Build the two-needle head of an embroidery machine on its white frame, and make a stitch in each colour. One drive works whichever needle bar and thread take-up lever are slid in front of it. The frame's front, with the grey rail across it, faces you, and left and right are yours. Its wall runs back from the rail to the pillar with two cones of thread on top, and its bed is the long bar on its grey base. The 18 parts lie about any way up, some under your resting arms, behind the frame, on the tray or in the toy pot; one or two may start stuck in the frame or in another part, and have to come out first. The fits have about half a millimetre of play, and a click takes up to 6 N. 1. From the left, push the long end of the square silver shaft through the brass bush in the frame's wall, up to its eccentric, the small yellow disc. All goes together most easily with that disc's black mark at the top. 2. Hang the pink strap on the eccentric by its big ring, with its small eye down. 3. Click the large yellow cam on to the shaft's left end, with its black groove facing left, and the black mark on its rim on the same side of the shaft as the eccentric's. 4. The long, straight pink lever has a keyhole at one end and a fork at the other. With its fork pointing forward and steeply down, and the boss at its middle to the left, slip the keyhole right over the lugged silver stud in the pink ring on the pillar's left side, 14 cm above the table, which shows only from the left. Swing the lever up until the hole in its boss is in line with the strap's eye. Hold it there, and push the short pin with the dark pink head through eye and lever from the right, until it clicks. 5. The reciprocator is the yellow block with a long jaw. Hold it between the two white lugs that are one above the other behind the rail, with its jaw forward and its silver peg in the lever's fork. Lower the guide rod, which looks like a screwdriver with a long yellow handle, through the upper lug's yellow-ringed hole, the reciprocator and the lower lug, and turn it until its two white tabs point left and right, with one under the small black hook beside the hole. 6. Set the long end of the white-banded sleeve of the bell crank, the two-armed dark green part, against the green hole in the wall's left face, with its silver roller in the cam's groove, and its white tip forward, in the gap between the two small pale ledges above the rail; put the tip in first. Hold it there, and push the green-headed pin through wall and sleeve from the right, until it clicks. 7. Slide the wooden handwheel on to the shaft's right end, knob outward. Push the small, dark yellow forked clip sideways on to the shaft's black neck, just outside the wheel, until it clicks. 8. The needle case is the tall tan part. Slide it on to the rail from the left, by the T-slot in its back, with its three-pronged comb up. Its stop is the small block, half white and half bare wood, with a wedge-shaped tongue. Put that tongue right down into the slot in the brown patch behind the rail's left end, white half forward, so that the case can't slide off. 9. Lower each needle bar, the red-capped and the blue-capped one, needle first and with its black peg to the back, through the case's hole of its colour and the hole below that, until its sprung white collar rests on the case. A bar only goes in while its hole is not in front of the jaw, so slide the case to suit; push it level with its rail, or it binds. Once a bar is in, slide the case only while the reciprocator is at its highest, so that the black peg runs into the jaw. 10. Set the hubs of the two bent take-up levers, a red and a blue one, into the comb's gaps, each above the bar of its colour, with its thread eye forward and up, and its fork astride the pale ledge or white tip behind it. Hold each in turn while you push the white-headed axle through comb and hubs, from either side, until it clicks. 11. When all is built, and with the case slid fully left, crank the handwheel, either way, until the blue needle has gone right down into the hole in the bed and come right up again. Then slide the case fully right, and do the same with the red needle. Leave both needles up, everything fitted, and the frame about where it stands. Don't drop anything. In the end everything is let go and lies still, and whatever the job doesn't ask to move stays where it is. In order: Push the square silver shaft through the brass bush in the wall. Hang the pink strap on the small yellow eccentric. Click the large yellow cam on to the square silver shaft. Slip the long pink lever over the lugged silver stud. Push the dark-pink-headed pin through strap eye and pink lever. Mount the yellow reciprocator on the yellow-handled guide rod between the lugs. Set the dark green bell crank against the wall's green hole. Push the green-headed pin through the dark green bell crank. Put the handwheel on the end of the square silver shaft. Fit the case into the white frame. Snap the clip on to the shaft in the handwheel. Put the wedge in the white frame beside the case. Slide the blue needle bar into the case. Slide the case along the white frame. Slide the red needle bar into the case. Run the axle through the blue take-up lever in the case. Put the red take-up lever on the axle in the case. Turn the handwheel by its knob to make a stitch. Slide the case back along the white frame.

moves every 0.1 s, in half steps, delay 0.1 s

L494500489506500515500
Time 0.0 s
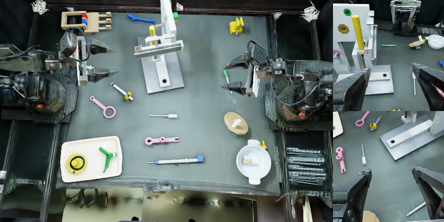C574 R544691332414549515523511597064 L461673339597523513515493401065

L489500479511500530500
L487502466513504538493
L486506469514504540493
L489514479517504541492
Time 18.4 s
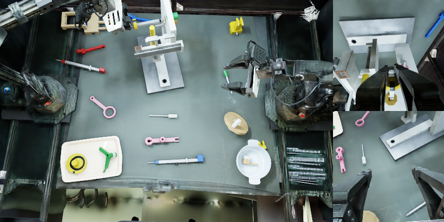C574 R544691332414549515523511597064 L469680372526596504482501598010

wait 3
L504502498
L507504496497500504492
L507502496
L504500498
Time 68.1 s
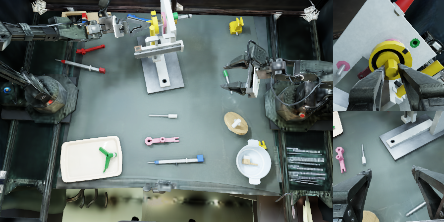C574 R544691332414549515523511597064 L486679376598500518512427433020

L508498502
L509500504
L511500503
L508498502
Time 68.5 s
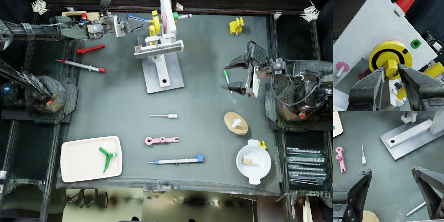C574 R544691332414549515523511597064 L488679376598500518512427433020

L504498500
L501500502
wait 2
L506500503
L514498504
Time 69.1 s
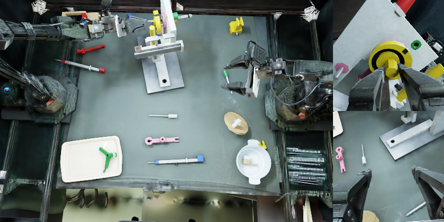C574 R544691332414549515523511597064 L488679377598500518512427433020

L512500501
L512500501
L513500502
L510500502
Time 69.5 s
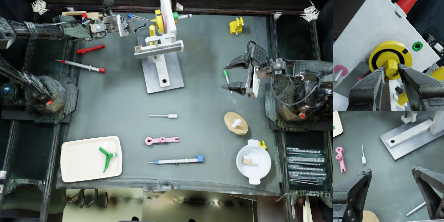C574 R544691332414549515523511597064 L490679377598500518513427433020

L504500500
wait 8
L503500501500500500515
L503500501500500500515
L503500501500500500512
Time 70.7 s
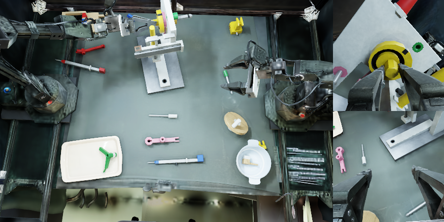C574 R544691332414549515523511597064 L491678377598500518512427432033

hold
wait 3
L487498498
L475498495
L475498495
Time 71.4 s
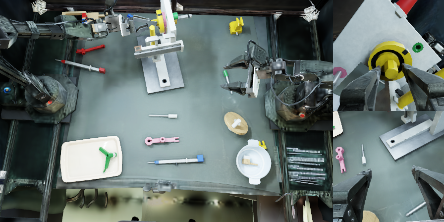C574 R544691332414549515523511597064 L491678376598500517512428432034

L472502499
L470504500
L471504502
L473504501
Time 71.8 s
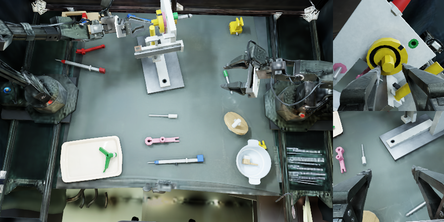C574 R544691332414549515523511597064 L487678375598499517512428432034

L473504501
L473502501
L474504502
L481504503
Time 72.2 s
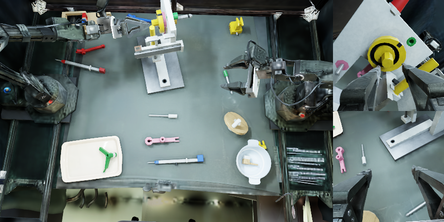C574 R544691332414549515523511597064 L484678375598499517512428431034

L486506503
L489506501
L490504503
L490504503
L490504503
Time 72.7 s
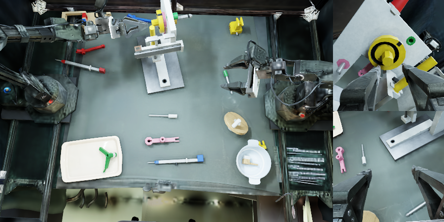C574 R544691332414549515523511597064 L483678375598500517512428432034

L493502504
hold
hold
hold
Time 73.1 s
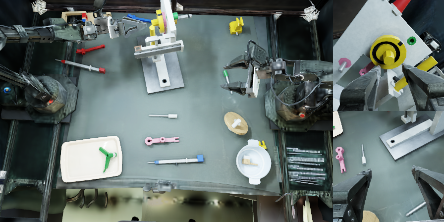C574 R544691332414549515523511597064 L482678375598500518512427432034

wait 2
R510502511494508497500 L481488481502500504500
R517506520486516496500 L462476463506498506500
R524504528484520495500 L450468452507498510500
R525502530484522495495 L448482444507496514500
R524502528482522496495 L446500436509496520500
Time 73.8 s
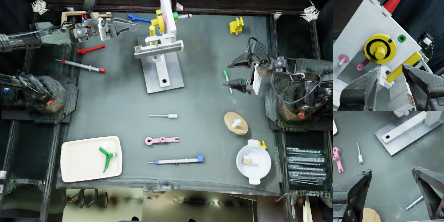C574 R547693335418554518531517593063 L475674370598502521516430431034

R521500527482522496500 L447510433509496522500
R512496519489514497500 L468512456507498517500
R514498522487518498500 L479530457506498524500
R519502526482524496500 L484548448504500534500
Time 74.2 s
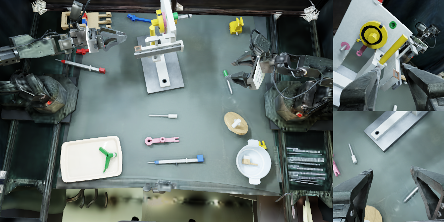C574 R551695339422559522544525586060 L466674361596512525527436428034

R516498526485520497500 L491544448504502529500
R519500528483522498495 L502546449505506531500
R522504529478528498495 L510556450504510538500
R525506534475532495495 L519558433505516543500
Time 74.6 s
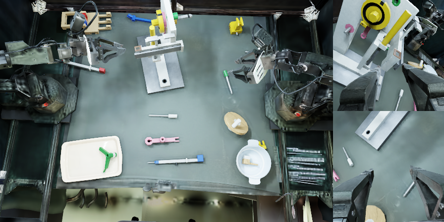C574 R555697344428564526557533575055 L465682352592531524538444426034

R525506534475534495500 L526552430509520543500
R525508534475534495500 L529548430511522542505
R522508533475534495500 L530546428512522539505
R514504522485522497500 L523526449507516526500
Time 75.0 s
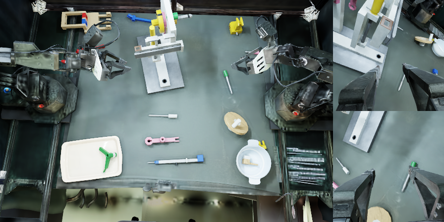C574 R560699349436571530572541555053 L469691340584552515541458419038

R514504522486520499495 L522526448508516523500
R517506523483524498495 L525528441508518528500
R514504522486522499500 L523522445508518523500
R513504520486522499500 L523524440508520523500
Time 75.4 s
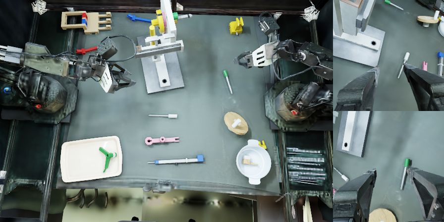C574 R563701353442575531580545540049 L472697331576564510538467414038

R517504523484524499500 L525528437510520524500
R516504521486522499500 L521524441509518522500
R516504521485522501495 L522524434509520522500
R515504519484524499495 L524526431510522524500
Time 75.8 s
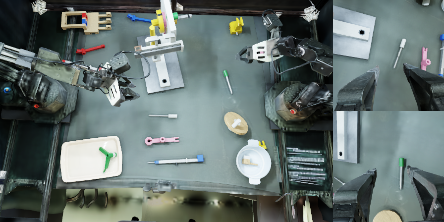C574 R566703356446579531584547526047 L475701323568573506534476409038

R516504521484524499500 L524524435510520519500
R515504519486522499500 L524524431510520519500
R516504521485522501500 L527528427510520519500
R515504519485522501500 L526530425510522519500
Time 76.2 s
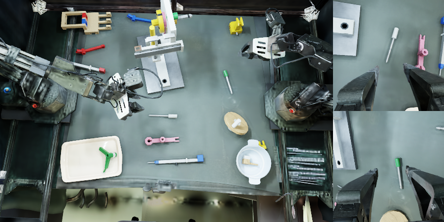C574 R569705359452582530587548508044 L478707312558582503527485405038

R515504519485524501495 L527530422509522518500
R514504518487524500495 L530532423509520518500
R515506519487524500500 L532534420511520517500
R510502515491514500500 L524520442508514511500
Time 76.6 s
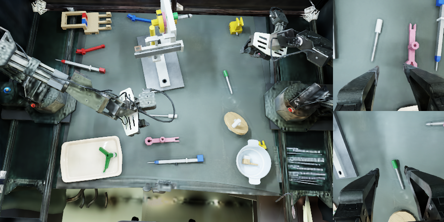C574 R571706361455585529587548493040 L482713301549587502518492402038

R512500514491514500500 L526522446507514510500
R512502514488518502500 L533528442507514510500
R516504517485522501500 L537536428508516511500
R510502515491516500500 L526522443506512506500
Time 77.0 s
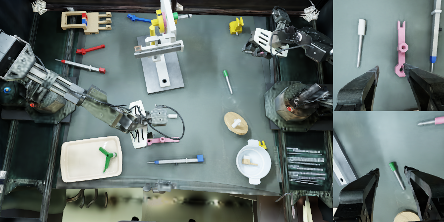C574 R574708364458587527586547480039 L487719293542591503512498401038

R513504516489522501494 L514506466503508501500
R519508519483528502495 L507494483
R525510525479534502500 L505492488
R527512526479536502500 L505492488
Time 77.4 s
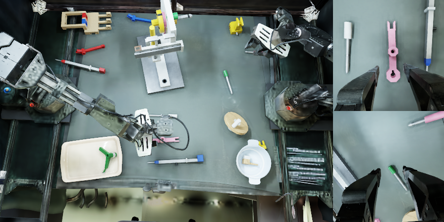C574 R576710366462589524581545463035 L489722288540592503509500400038

R526512523479536502500 L505492488
R526512523479536502500 L504494491
R527512522479536502500 L502496495
R527512522480536504500 L501496497
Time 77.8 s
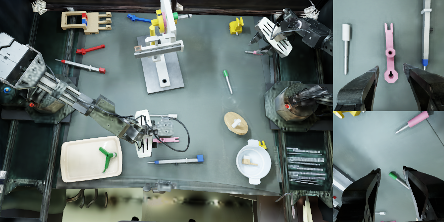C574 R582713371467592519568538437035 L490721287541591503507500400038

R528514519480538504500
R528514519480538504500
R527514517480536504500
R529514516480536504500
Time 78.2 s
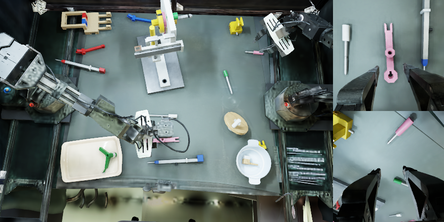C574 R587717374469594514551529419035 L490721287541591503507500400038

R529512516480536504500
R529514516478536505500
R531514515480536506500
R529514512480536506500
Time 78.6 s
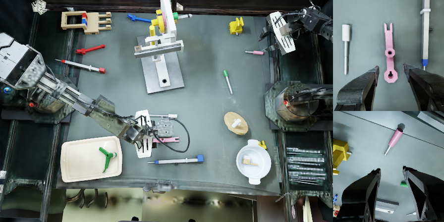C574 R591720376469595509533520408035 L490721287541591503507500400038

R520506508488524504500
R516506505488522504500
R516506505488522504500
R517506507487522505500
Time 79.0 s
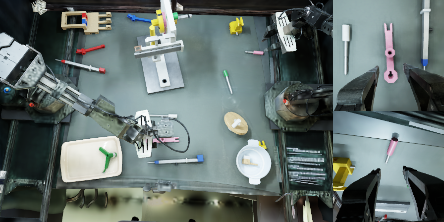C574 R595722377468595505515510402035 L490721287541591503507500400038

R512502505492514502500
R508500502492514502500
R510502502493516504500
R514504501491518505500
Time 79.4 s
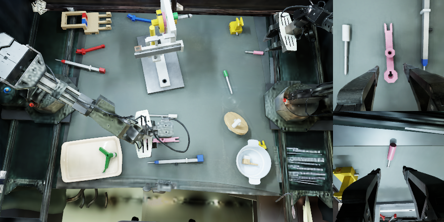C574 R597724378467594503505505400035 L490721287541591503507500400038

R515504503490518503500
R510500502492514502500
R504498500496506502500
R500496500
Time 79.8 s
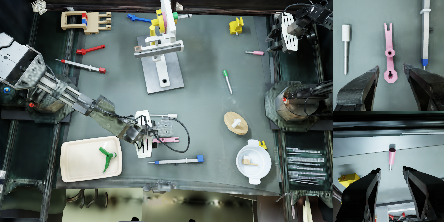C574 R599725378466594501497500400035 L490721287541591503507500400038

R500496500
R500494500
R500494500
R500494500
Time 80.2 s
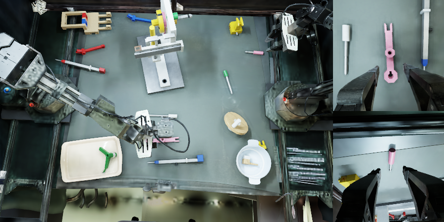C574 R599725378466594501497500400035 L490721287541591503507500400038

R500496500
R501496502
hold
hold
hold
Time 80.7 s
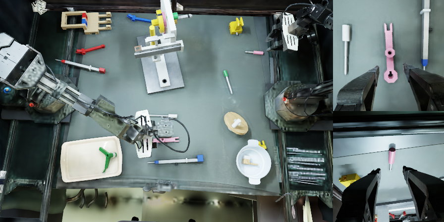C574 R599724378466594501496500400035 L490721287541591503507500400038

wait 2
R498518496502504512500 L509520500
R495536496502506526500 L518536500
R499538489498508522500 L516536501
R497540486496510522500 L514536504
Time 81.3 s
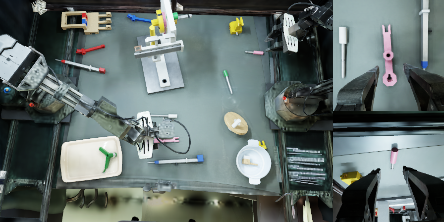C574 R599726379458591505495503400035 L491723286542591502506500400038

R493540486496508522500 L514534506
R495538487496510522500 L514534509
R493534486495508516500 L513532511
R491528487495506512500 L512530510
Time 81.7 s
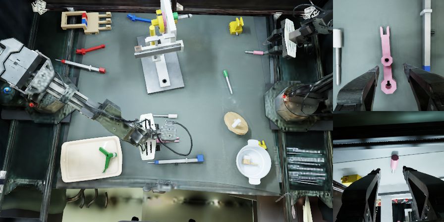C574 R599732379447585507491503400035 L493727285542591502505500400038

R488526486495502507500 L510526511
R489524488496502505500 L509524509
R487522489 L509522509
R486524487 L508524511
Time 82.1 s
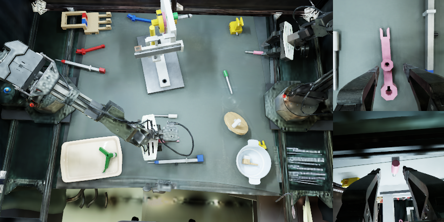C574 R597735379444583509488503401035 L494730285542591502505500400038

R488520486 L508520511
R489514483496498500466 L506516511502498504463
R489510483496498500466 L504512512502498504463
R492510484494498501480 L503510510501496502477
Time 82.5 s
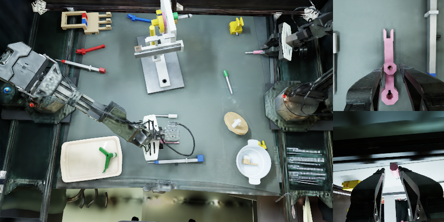C574 R597736380444583509488503401013 L495731286541591502505500400020

R492508484494498501488 L501510511501496502482
R492508484494498501488 L501510511501498502482
R494508485496498500489 L500512509501498502482
R495508487 L500510509
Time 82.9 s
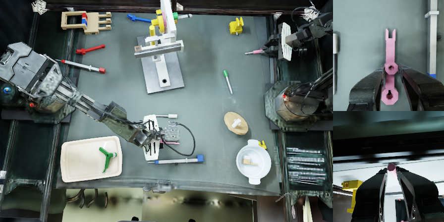C574 R597736380444582509488502401013 L495732286542591502505500400020

R495506487 L499508507
R495506487 L497510506
R495506487 L498510508
R495506487 L498508508
R495506487 L497510506
R495506487 L497508506
R495506487 L497510506
R495506487 L497510506
R495506487 L497510506
R496508488 L497510506
R495506487 L497510506
R495506487 L497510506
R495506487 L497508506
R495508487 L497510506
R495508487 L497508506
R495506487 L497510506
R496506488 L497510506
R495506487 L497510506
R495506487497496499522 L497510506
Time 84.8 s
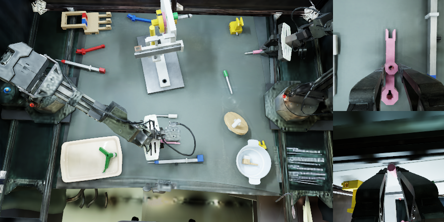C574 R596736379444582509487502401013 L496732286542591502505500400020

R496506488497496499522 L497510506
R497506490497498499516 L497510506
R501502497 L497510506
L497508506
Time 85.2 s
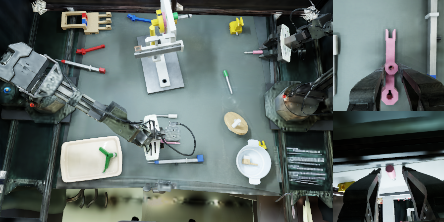C574 R596737378444582507488501401032 L496732286542591502505500400020

L497508506
L497510506
L497510506
L495510507
L497510506
L495510507
L497508506
L497510506
L497508506
L495510507
L497510506
L495508507
L497510506
L497510506
L497510506
R498502501500488500500 L497510506
R495500503500480500500 L497508506
R491500505501474502500 L497508506
R489500506501470502500 L495510507
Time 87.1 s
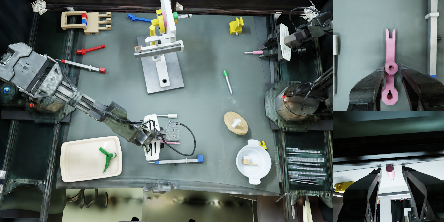C574 R595737378443582502496500400033 L496732286542591502505500400020

R492500506500480500468 L497508506
R496500505502488499468 L495508507
R500500509504496498481 L497510506
R505500513504500498489 L497508506
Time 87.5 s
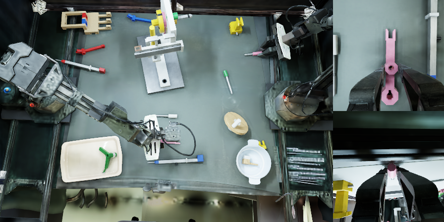C574 R594737377442582496505499400012 L496732286542591502505500400020

R505500513504500498489 L497508506
R504500512504500498489 L497508506
R504500512 L497510506
R504500512 L497508506
R504500512 L497510506
R504500512 L497508506
R504500512 L497508506
R504500512 L497508506
R504500512 L497508506
R504500512 L497508506
R504500512 L497508506
R504500512 L497510506
R504500512 L497508506
R504500512 L495508507
R504500512 L495508507
R504500512 L497508506
R500478513505500497490 L497486506
R497456515506500494490 L497464506
R483436523519500485490 L505442502498500496490
